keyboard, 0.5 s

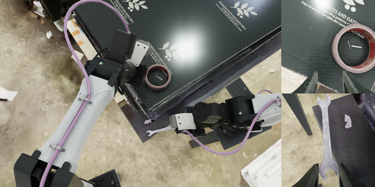R 134 756 123, -65 76 -7, -18 -6 98, 23. L -11 628 285, 31 86 40, 88 -10 -47, 30. Camera 814, 0 95 31, 100 0 0

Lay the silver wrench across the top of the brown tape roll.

R> a7 r37 w14 k1 q1 j3 x5 L> a55 r17 s17 k3 q7 l2 x1
